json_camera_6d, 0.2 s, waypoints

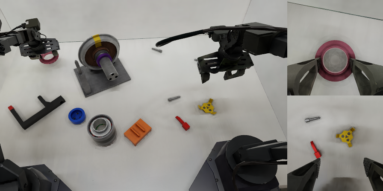R 226 -54 651, -2 41 91, 99 -12 7, 67. L -433 -182 930, -11 14 98, 97 -22 14, 57. Camera 715, -1 -56 -83
{"right": {"position": [0.226, -0.054, 0.651], "rotation": [-0.139, -0.903, 0.407, 0.990, -0.120, 0.071], "gripper": 0.067}, "left": {"position": [-0.433, -0.182, 0.930], "rotation": [-0.232, -0.966, 0.113, 0.966, -0.216, 0.140], "gripper": 0.057}}

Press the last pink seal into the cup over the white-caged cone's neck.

{"right": {"position": [0.225, -0.054, 0.651], "rotation": [-0.139, -0.903, 0.407, 0.990, -0.120, 0.071], "gripper": 0.068}, "left": {"position": [-0.414, -0.210, 0.889], "rotation": [-0.233, -0.967, 0.102, 0.965, -0.217, 0.147], "gripper": 0.016}}
